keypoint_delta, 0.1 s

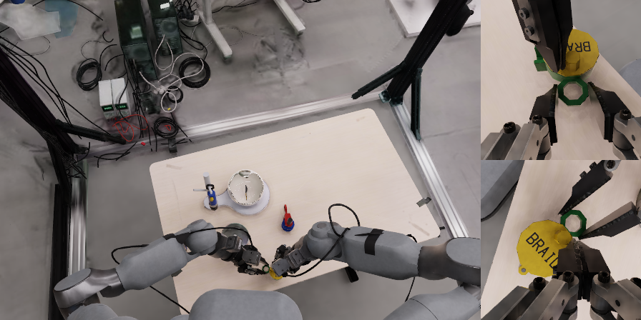R 136 1253 255, -38 93 0, -57 -23 79, 4. L 112 1274 247, 68 72 -16, -23 -1 -97, 27. Camera 1315, 2 89 46, 100 -2 0

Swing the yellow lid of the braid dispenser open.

R495501484498499502503502495 L500500500506500526494500473
